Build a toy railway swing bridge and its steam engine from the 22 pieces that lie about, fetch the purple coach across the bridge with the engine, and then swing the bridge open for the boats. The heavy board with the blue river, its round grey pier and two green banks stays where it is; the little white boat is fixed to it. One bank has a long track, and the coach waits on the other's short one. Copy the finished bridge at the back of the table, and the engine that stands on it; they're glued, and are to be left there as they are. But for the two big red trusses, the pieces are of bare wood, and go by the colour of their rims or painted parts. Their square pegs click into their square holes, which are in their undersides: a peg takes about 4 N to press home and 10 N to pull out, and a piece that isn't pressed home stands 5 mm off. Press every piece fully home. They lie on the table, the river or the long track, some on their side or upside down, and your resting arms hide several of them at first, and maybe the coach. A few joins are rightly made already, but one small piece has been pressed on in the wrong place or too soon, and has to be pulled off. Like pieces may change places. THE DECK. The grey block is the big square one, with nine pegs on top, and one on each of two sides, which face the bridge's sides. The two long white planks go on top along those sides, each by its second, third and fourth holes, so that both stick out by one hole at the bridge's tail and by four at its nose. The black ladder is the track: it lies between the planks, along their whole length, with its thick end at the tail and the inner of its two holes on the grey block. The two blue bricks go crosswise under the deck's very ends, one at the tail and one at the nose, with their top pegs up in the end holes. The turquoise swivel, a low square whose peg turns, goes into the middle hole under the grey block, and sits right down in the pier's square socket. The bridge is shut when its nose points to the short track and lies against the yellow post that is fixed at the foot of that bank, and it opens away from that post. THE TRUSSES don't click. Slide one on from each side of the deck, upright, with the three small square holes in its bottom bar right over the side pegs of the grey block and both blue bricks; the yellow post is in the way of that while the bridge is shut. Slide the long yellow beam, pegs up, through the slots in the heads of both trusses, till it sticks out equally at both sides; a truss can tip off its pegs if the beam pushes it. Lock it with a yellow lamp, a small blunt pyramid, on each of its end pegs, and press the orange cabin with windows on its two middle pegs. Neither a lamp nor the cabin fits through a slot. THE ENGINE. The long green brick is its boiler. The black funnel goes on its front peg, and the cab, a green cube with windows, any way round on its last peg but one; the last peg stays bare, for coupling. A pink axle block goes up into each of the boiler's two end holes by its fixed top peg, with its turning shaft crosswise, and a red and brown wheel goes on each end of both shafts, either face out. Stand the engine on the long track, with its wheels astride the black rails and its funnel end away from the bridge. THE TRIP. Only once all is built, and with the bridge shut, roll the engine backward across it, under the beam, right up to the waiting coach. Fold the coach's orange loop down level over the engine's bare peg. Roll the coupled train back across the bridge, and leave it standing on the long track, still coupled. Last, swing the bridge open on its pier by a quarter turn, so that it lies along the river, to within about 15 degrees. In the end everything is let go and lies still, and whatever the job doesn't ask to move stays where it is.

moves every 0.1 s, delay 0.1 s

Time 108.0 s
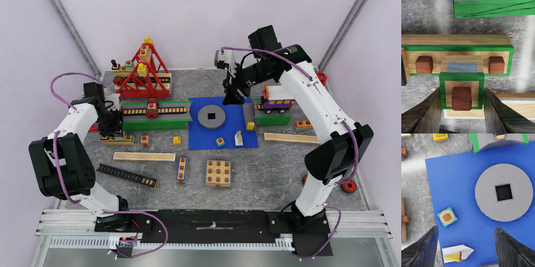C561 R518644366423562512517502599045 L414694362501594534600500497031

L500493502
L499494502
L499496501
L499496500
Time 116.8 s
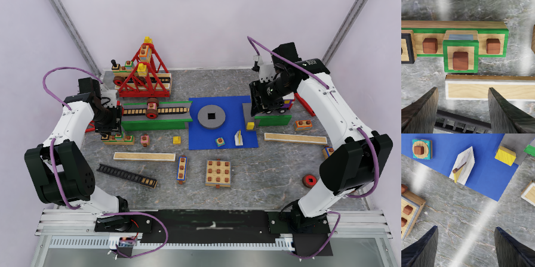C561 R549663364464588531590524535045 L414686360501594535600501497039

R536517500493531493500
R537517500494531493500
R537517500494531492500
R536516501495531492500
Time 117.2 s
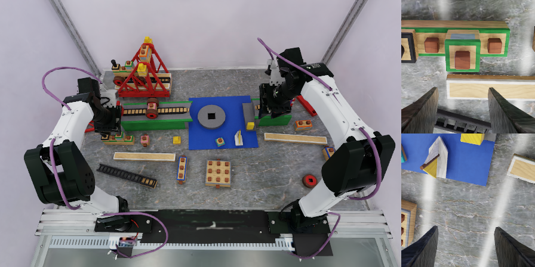C561 R557667363477592531597521509045 L414686360501594535600501497039

R536516502496531492500
R537518501496531491500
R538517500497531491500
R539516501498531491500
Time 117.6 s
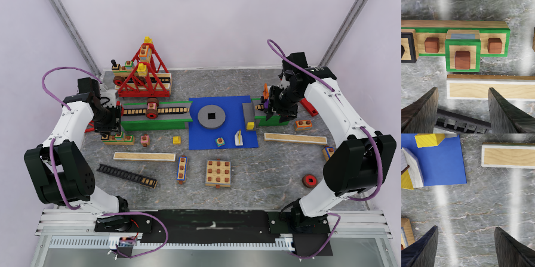C561 R566672362491595530597515482045 L414686360501594535600501497039

R539516500498532490500
R540516500498532490500
R540517500499532489500
R540518499499531489500
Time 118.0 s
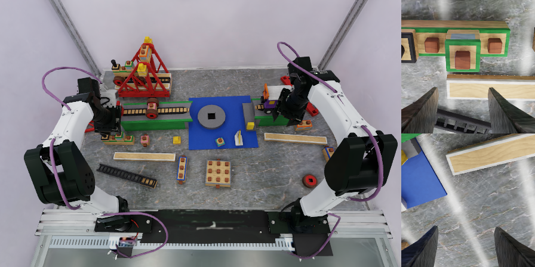C561 R574676362504596527589509456045 L414686360501594535600501497039

R541519499499531488500
R541519499499531488500
R542520498500531488500
R542522497499532487500
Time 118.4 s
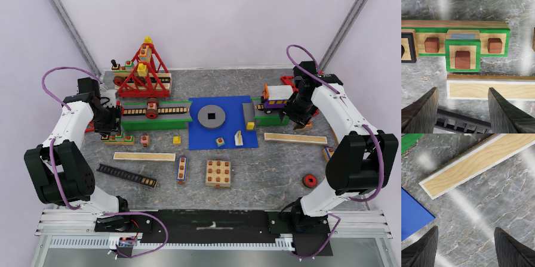C561 R583680362518595524575503434045 L414686360501594535600501497039

R543523496499531487500
R543523497499531486500
R544526496499531485500
R544527495499531485500
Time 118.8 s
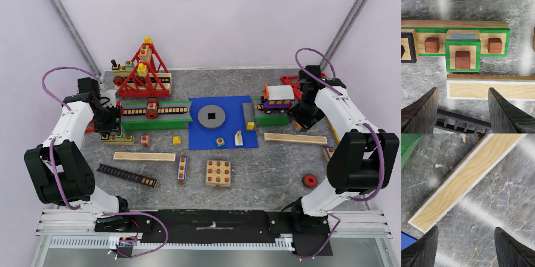C561 R592684361530593520555500416045 L414686360501594535600501497039

R544527494499531484500
R545525494500530484500
R546524493500530483500
R544524492500528483500
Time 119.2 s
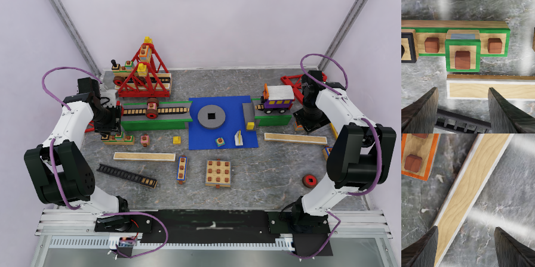C561 R601689361543590512530498405045 L414686360501594535600501497039

R541521491500526484500
R536519491500522485500
R529514491498516487500
R526513491498513488500
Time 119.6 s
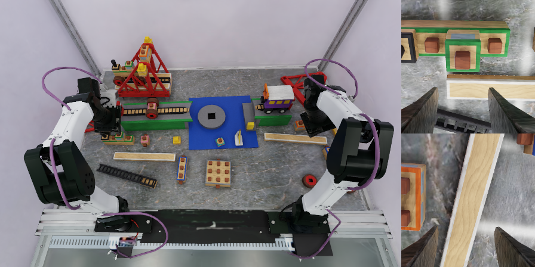C561 R609693361552585505509500400045 L414686360501594535600501497039

R524513490497511489500
R524513489496511489500
R524514489496511489500
R523514489495511490500
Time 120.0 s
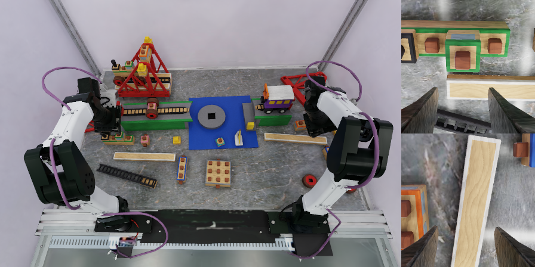C561 R612695361556583503500503400045 L414686360501594535600501497039

R523513488495510490500
R522512488495510490500
R519510488495507491500
R516509488494505492500
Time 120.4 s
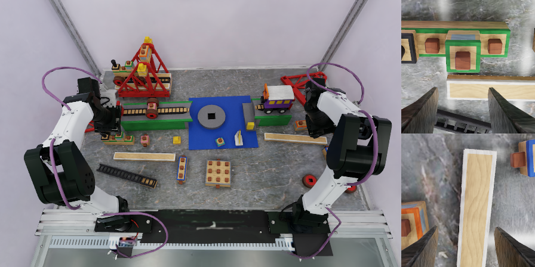C561 R615696361559581500493504400045 L414686360500594535600501497039

R514508488494504493500
R514508488493504493500
R514508488493503493500
R514508488493503493500
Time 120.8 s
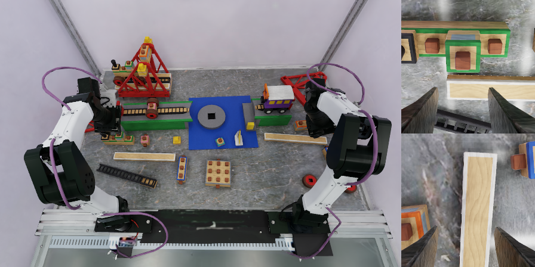C561 R616697361559580499492505400045 L414686360500594535600501497039

R512507488493503494500
R508504491495502495500
R505501494497501497500
R502499496
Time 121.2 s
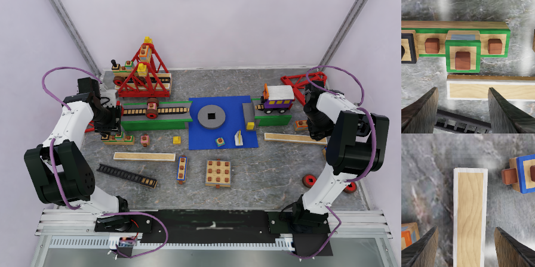C561 R619699360563577494490501401045 L414686360501594535600501497039

R500499497
hold
hold
hold
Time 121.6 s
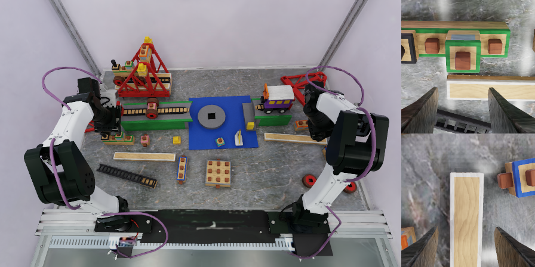C561 R619699359564576493489500401045 L414686360501594535600501497039

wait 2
R502507501
R505513500
R507517500
R506514504
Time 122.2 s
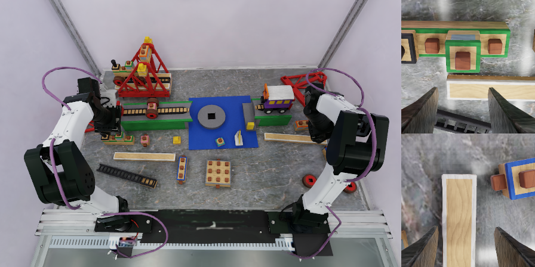C561 R620700357564576491488499401045 L414686360501594535600501497039

R505513507
R503513508
R503513506
R503513505
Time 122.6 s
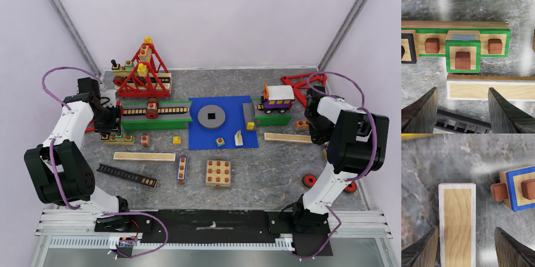C561 R622703357564576492487500401045 L414686360501594535600501497039

R504512505
R504512506
R503512505
R501510505
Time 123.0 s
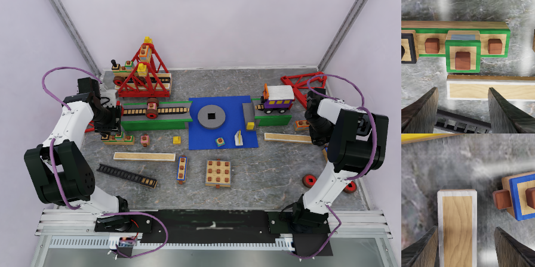C561 R623706357564576492487500401045 L414686360501594535600501497039

R500507505500497501500
R499504506
R499504505
R499504505
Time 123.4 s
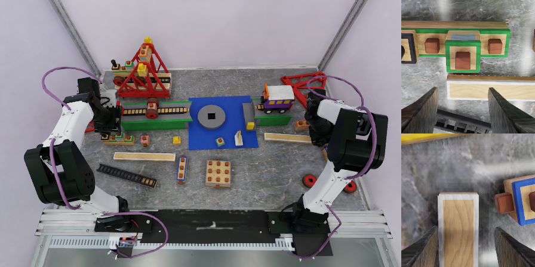C561 R623707357564576492488500401045 L414686360501594535600501497039

R499504505
R499504504
R499503504
R499501503
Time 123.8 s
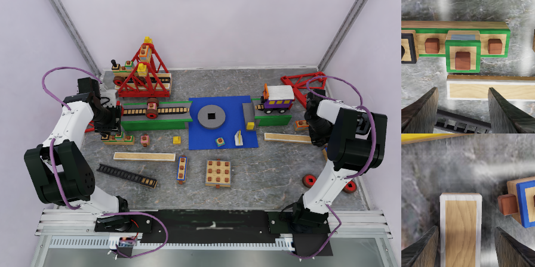C561 R623708357564576492489499401045 L414686360501594535600501497039

R499500502
R498500501
hold
R499500501500500500472
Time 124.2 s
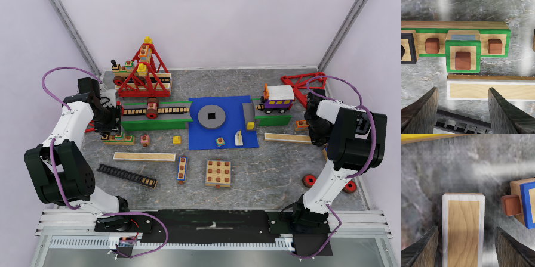C561 R623708358564576493490499401045 L414686360501594535600501497039

R499500501500500500472
R499500501500500500480
R500500500500500500487
R500500500500500500487
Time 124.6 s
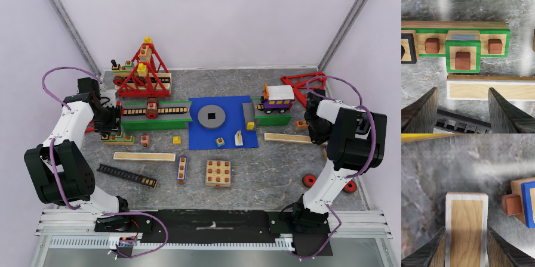C561 R623708358564576493490499401031 L414686360501594535600501497039

R500500500500500500487
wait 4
R500485500
R500471500
R501456498
R502444497502498499490
R502442490503496499490
R503445482502493500490
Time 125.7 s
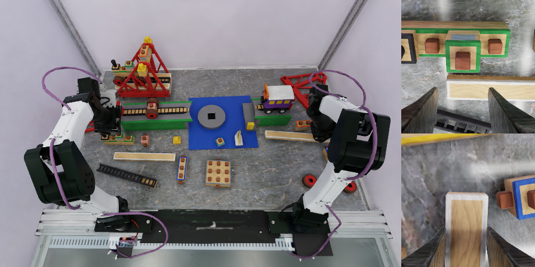C561 R623701358564577493491499400031 L414686360501594535600501497039

R504458473501491500490
R505471468499489500490
R502485472498490500490
R502496480499490500490
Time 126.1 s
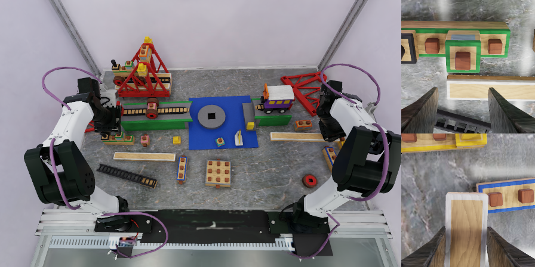C561 R624689350564577498498499400031 L414686360501594535600501497039

R502502488501491499490
R503506489502492499490
R503501493504494498490
R504498500506496498490
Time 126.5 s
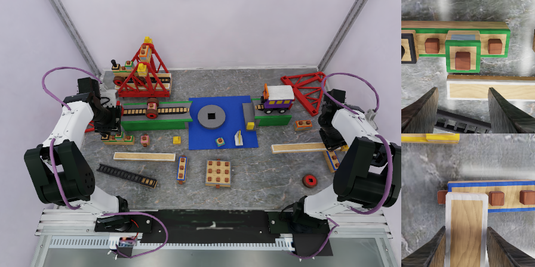C561 R624692343563578500506495400031 L414686360501594535600501497039

R504498504506497498490
R503500504505498498490
R503502503505499499490
R502502503504499499490
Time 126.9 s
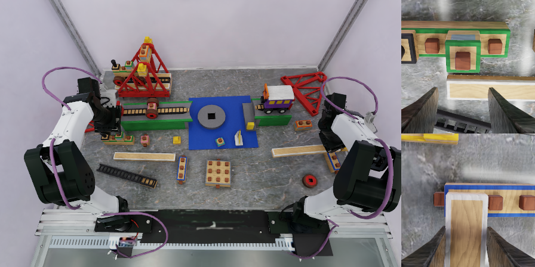C561 R624694343564577503509496401031 L414686360501594535600501497039

R503502503504500499490
R503499503504500498490
R502498503504500499490
R502497502503500499490
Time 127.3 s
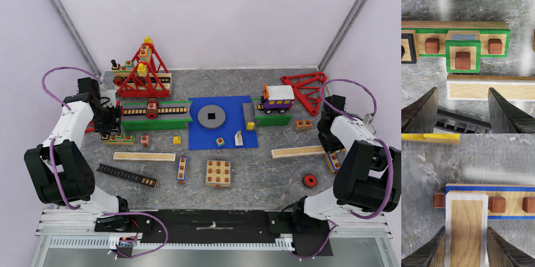C561 R624696343564577504510497401031 L414686360501594535600501497039

R502496502503500499490
R502496502503500499490
R502496502503500499490
R502496502503500499490
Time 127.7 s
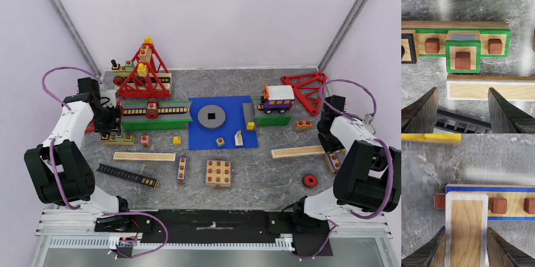C561 R624696343564577504510497401031 L414686360501594535600501497039

R502496501
R501496501
R500497501
hold
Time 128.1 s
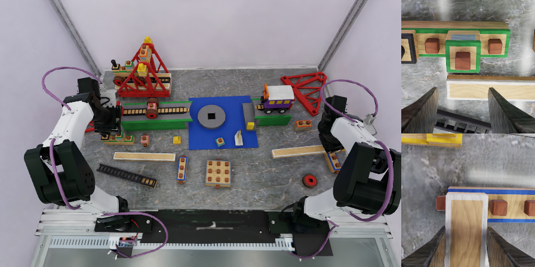C561 R625695343564576506510500400031 L414686360501594535600501497039

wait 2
R498503501501500498490
R497505502502500495490
R498506501501500495490
R500504502501501495490
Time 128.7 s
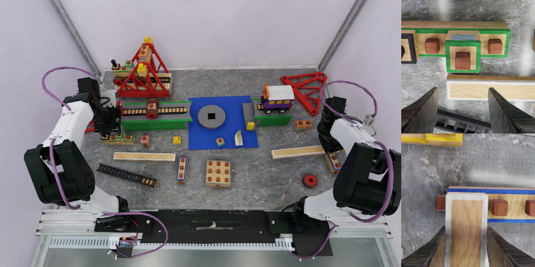C561 R624697343564576506510500401031 L414686360501594535600501497039

R503500503502502495490
R504501502502502496490
R504503500501502496490
R504503500500502496490
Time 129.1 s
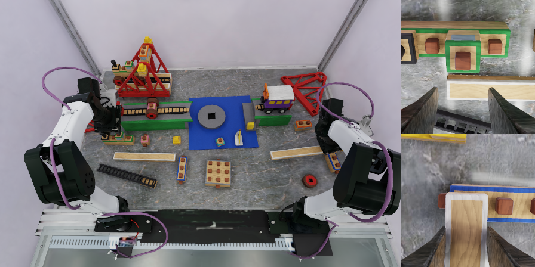C561 R624697344565575508511501401031 L414686360501594535600501497039

R503503500500502497490
R502503500500502498490
R501503500
R501503500
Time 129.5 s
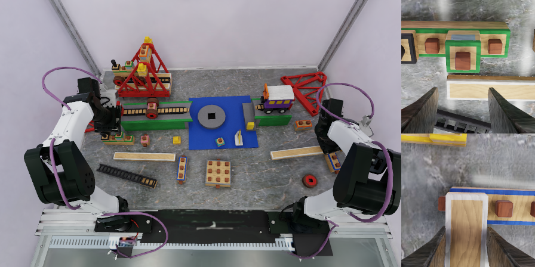C561 R624697344566574508511501401031 L414686360501594535600501497039

R501503499
R501503499
R501502500
R501502500
R500502500
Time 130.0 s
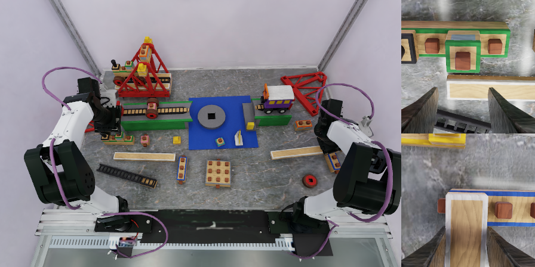C561 R625698344567574508509502400031 L414686360501594535600501497039

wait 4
R500501500
R500503500
R498508498499500501490
R497511496498500502490
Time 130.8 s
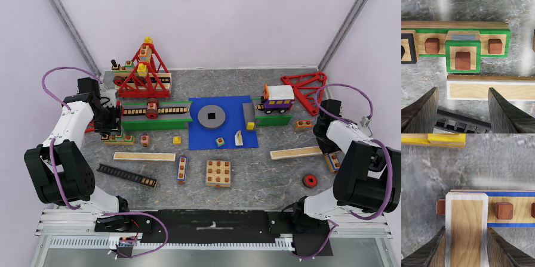C561 R625699344567574507509501400031 L414686360501594535600501497039

R496511495498500503490
R495512493497499504490
R493514492496499505490
R492516490495499505490
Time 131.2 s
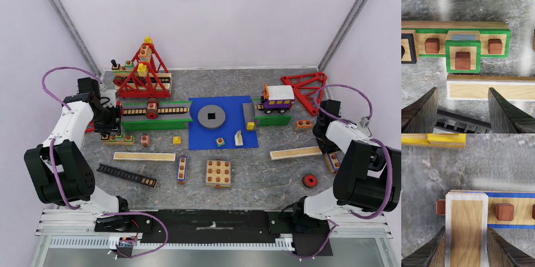C561 R625699344568573507509501400031 L414686360501594535600501497039

R491518488494499506490
R490520487493499507490
R489520487493499507490
R489520487493498507490
R490520487493499507490
R490520487493499508490
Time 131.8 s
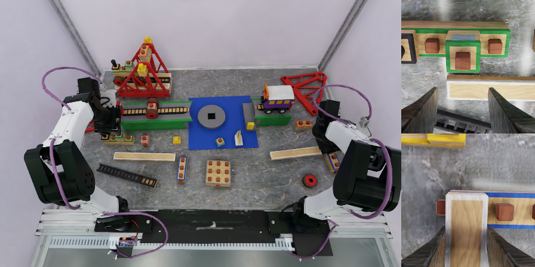C561 R625699344568573507509501400031 L414686360501594535600501497039

R490520487493499508490
R490520487493499508490
R490519487493499508490
R489520487493499508490
R490520487493499508490
R491518488494499507490
R492516490495499506490
R494514492496499504490
R495512494497499503490
R497510496498500502490
R498508497
R499507498499500501490
R500507499
R496512494497500503490
R493517491495499505490
R490520487494499507490
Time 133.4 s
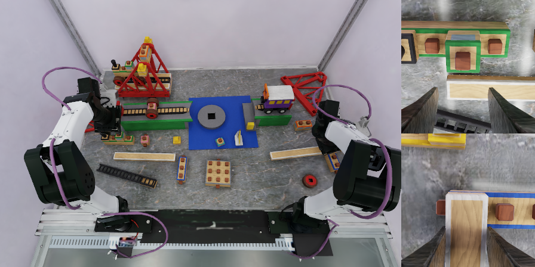C561 R625699344569572507509501400031 L414686360501594535600501497039

R490521487494499507490
R489523485492499508490
R487525483491499509490
R486527481491499510490
R485529480490498511490
R483531478489498511490
R482534476488498512490
R482534476488498512490
R482534476488498513490
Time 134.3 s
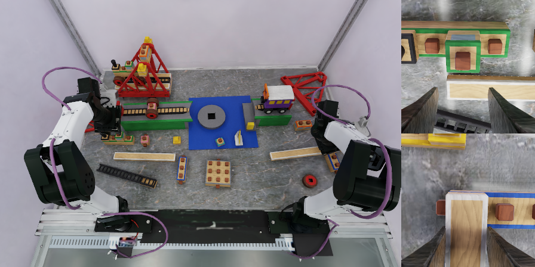C561 R625699344570571507509501400031 L414686360501594535600501497039

R482534476488498513490
R481534476488498513490
R481534476488498513490
R481534476488498513490
R482534476488498513490
R482534476488498514490
R482534476488498514490
R487523484492499509490
R493512491495499505490
R497503497498500502490
R502494502501501499490
R502491502
R502488502
R502488502
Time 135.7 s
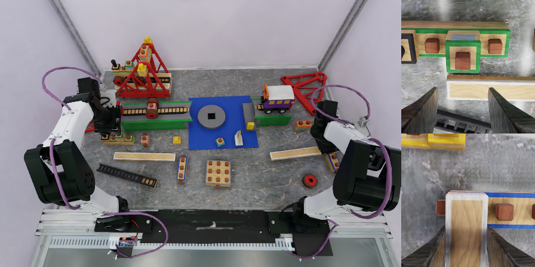C561 R625699344571571507509501400031 L414686360501594535600501497039

R501489502
R501490502
R501491502
R501491502
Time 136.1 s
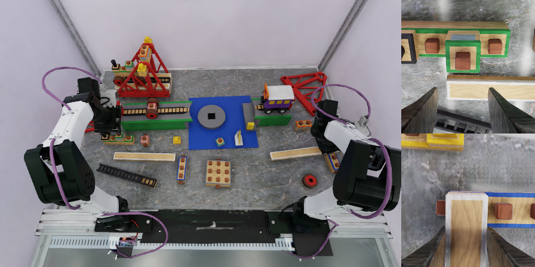C561 R625698344570571506509500400031 L414686360501594535600501497039

R501491503
R501491503
R501493503
R501495501
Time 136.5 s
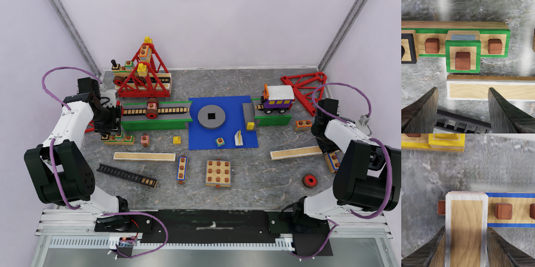C561 R625697344570571506509500400031 L414686360501594535600501497039

R501497500
hold
hold
hold
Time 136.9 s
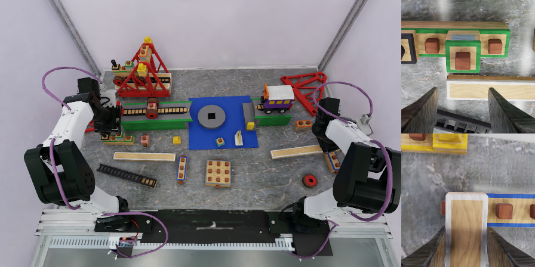C561 R625696344571570507509501400031 L414686360501594535600501497039

hold
R500499498498499508490
R500498497496499516490
R499500498496498517490
R495506498496497515490
R489514496495495511490
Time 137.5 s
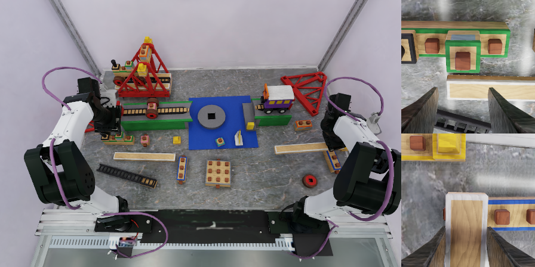C561 R628693344566575506505503400031 L414686360501594535600501497039

R488515496494495509490
R491513498495496507490
R493512498496496506490
R494511499496497505490
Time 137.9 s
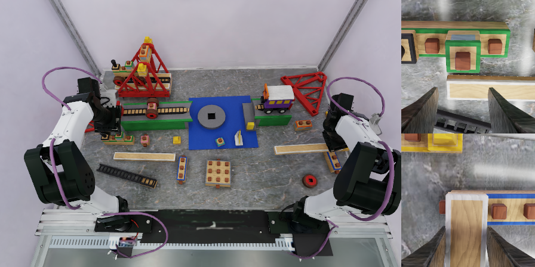C561 R627694344562578505506502400031 L414686360501594535600501497039

R494510500497497504490
R495509500497497504490
R496506500498498502490
R498503500
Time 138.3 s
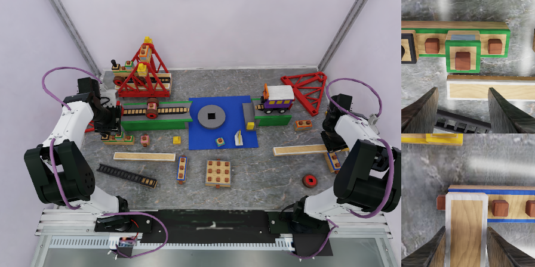C561 R625696344559581505509499400031 L414686360501594535600501497039

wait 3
R499502500
R497504501500499499490
R497505501
R497506501
R498507501
R498508500
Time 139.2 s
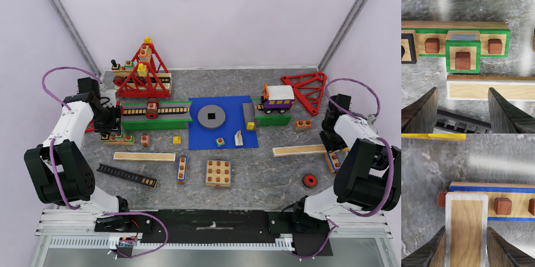C561 R625696344558581505510499401031 L414686360501594535600501497039

R499509499
R499508499
R499508499
R498508498
